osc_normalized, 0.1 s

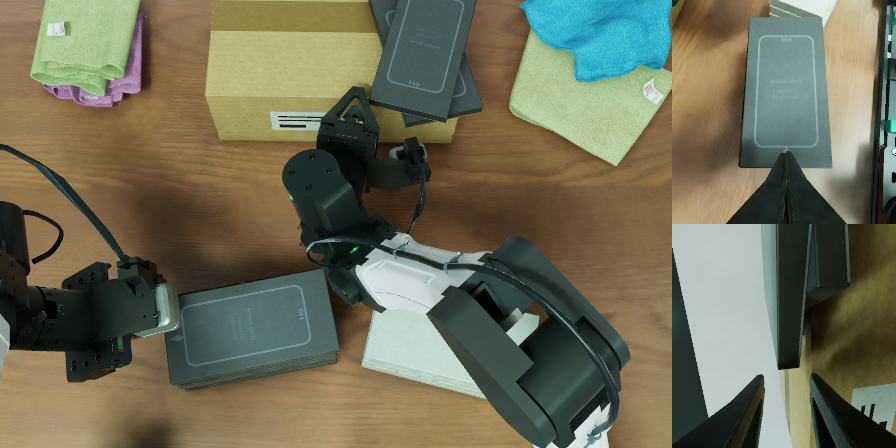R 462 -12 149, 97 -19 -17, -17 3 -99, 30. L 186 198 175, 11 -61 -78, -98 -19 1, 0. Camera 32 11 904, 35 0 -94, 0 -100 0

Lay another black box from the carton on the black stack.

[0.018, -0.041, 0.001, 0.000, 0.000, -0.022, 0.33, 0.000, 0.000, 0.000, 0.000, 0.000, 0.000, 1.00]
